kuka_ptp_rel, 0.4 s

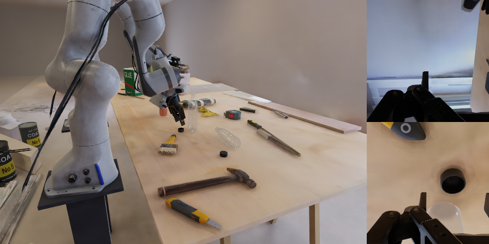R joints 38 17 -5 -140 -52 170 77, 427 5 55, 32 3 -95, -10 99 0, 65. L joints -19 8 32 -138 -89 85 57, 490 137 303, 15 -99 -4, 5 5 -100, 66. Camera 33 -1018 450, 35 87 -34, 93 -37 0

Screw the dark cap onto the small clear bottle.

R: PTP_REL {A1 2.70, A2 3.93, A3 -3.26, A4 1.87, A5 -4.16, A6 2.41, A7 4.66}
R: GRIP(65.3)
L: GRIP(65.4)
